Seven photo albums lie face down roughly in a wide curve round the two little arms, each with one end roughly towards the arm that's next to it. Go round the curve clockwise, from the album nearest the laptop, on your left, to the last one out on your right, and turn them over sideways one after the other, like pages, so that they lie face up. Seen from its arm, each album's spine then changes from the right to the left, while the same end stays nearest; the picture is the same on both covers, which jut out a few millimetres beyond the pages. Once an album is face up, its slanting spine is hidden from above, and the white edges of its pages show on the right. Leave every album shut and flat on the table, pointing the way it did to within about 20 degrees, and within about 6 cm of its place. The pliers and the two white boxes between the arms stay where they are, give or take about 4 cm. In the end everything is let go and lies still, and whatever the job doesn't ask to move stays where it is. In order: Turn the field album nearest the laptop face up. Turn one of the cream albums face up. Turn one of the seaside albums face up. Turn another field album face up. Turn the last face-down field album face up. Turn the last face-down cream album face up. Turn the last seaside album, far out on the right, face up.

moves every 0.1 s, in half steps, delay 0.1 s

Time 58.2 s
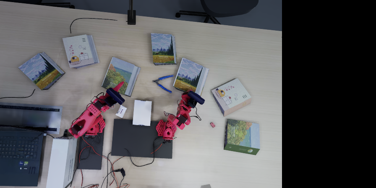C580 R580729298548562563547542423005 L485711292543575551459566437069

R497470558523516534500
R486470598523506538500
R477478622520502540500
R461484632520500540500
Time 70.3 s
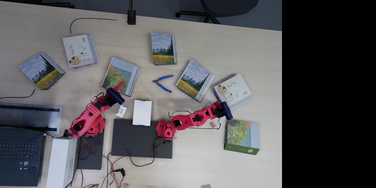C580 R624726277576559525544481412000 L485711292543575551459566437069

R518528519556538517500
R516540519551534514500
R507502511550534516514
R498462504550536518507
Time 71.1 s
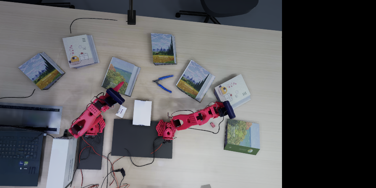C580 R628727278577559525500539408005 L485711292543575551459566437069

R497498508
R497496508
R499496506
R499498506
R498500504
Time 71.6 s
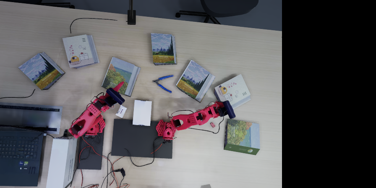C580 R628727278576559525500539408005 L485711292543575551459566437069

hold
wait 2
R501486494518514502500
R503472488535528505500
R504486472545538508509
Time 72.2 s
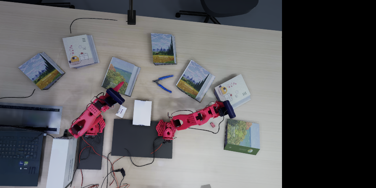C580 R628724279578558526494547412005 L485711292543575551459566437069

R503504460549544510509
R501514446553550507513
R501514442557552505508
R499520444552548503510
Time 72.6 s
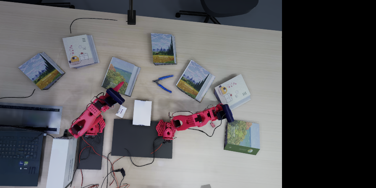C580 R628725272582554521467574441017 L485711292543575551459566437069

R498526450549542504506
R499528460532530503500
R499530468518520504500
R500522478512514501500
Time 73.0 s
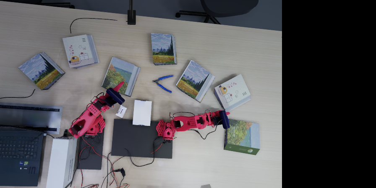C580 R628728264586549514455586475025 L485711292543575551459566437069

R500520482508510501500
R501514488504506502500
R501506490
R501500494
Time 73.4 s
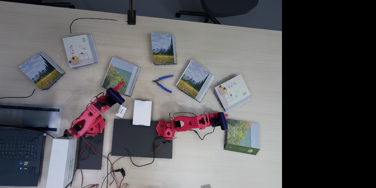C580 R628731262586550512453586481025 L485711292543575551459566437069

R501502492
R501502494
R501502494
R502502496
hold
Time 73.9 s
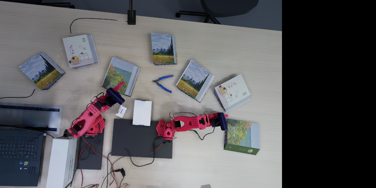C580 R628731261586549512453586482025 L485711292543575551459566437069

hold
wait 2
R515506493498502500495
R531510485498504500495
R535504487498506498500
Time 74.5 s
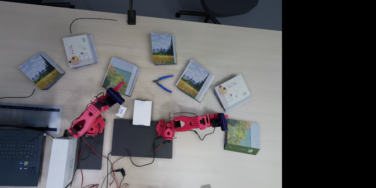C580 R630732260586549510453586483022 L485711292543575551459566437069

R529502489
R519502492
R513500493500502502500
R508482497505504492500
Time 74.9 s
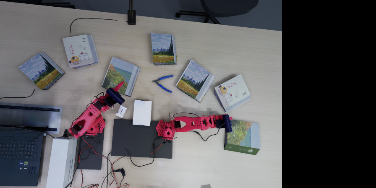C580 R635732258587548508453587484020 L485711292543575551459566437069

R506462497510504479500
R502452498514506473500
R504442498515504467500
R502456496510504475500
